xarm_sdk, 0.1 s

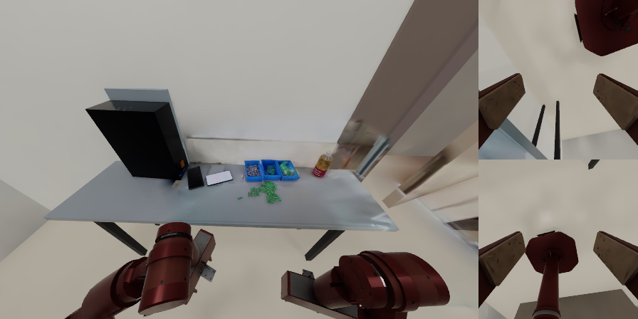R 440 -180 47, 0 0 -100, -25 -97 0, 74. L 500 116 46, 0 0 -100, -93 37 0, 74. Base. Head 0 39. Camera 397 -1 588, 78 0 -63, 0 -100 1
right.set_servo_cartesian([440.5, -180.0, 47.3, 179.8, -0.1, -14.8])
right.set_gripper_position(850)
left.set_servo_cartesian([500.5, 116.3, 46.0, -180.0, 0.1, -111.8])
left.set_gripper_position(849)
base.move(0.0, 0.0, 0.0)
head.move(0.0, 38.8)

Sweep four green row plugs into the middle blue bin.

left.set_servo_cartesian([500.5, 116.4, 45.9, -180.1, 0.2, -111.7])
base.move(10.2, -1.6, 0.4)
head.move(0.0, 38.7)
